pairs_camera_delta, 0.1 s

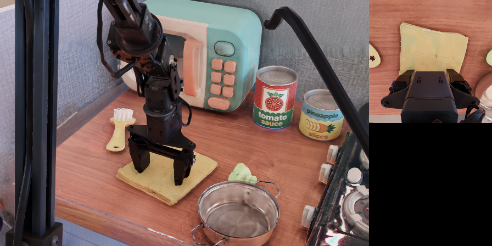R -31 61 654, 1 82 57, 89 26 -39, 51. Camera 431, 0 -84 -55

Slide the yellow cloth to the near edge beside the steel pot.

position x=-14 y=+17 z=-17 rotation rx=-1.9 ry=-4.0 rz=-2.0
